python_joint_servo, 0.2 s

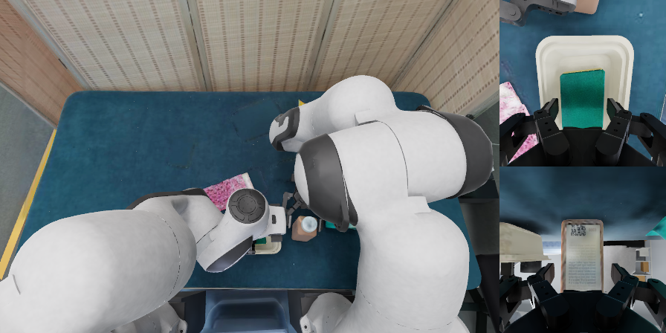R joints 15 36 -12 -124 16 86 -46, 251 -187 66, -94 15 -31, -16 -99 0, 78. L joints -30 3 -18 -161 3 164 -5, 243 -28 57, 0 0 -100, -100 1 0, 67. Camera 125 -34 867, 38 0 -93, -4 -100 -1
right.servo_j([0.261, 0.623, -0.208, -2.162, 0.281, 1.497, -0.799])
right.gripper.move(0.078)
left.servo_j([-0.519, 0.052, -0.319, -2.818, 0.045, 2.865, -0.086])
left.gripper.move(0.067)

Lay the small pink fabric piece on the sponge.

right.servo_j([0.256, 0.633, -0.209, -2.128, 0.278, 1.475, -0.797])
left.servo_j([-0.517, 0.010, -0.331, -2.822, -0.001, 2.829, -0.052])
